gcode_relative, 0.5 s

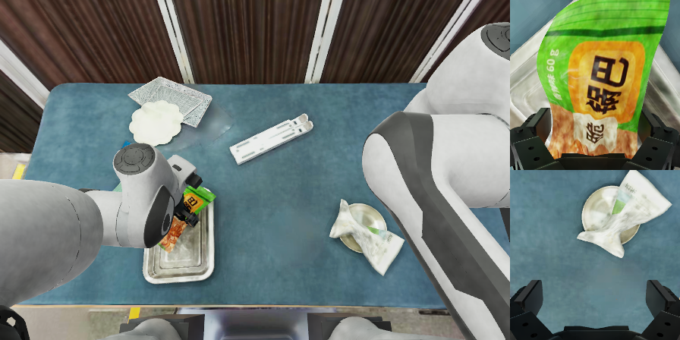R 332 -252 312, 2 0 -100, -100 0 -2, 85. L 325 200 62, -2 0 -100, -57 -82 1, 71. Camera 108 -7 852, 40 1 -92, -1 -100 -1

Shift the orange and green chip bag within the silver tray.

T2 G91 G1 X-1.0 Y-0.2 Z-2.0 A0.0 B-0.1 C-0.2 S71.0
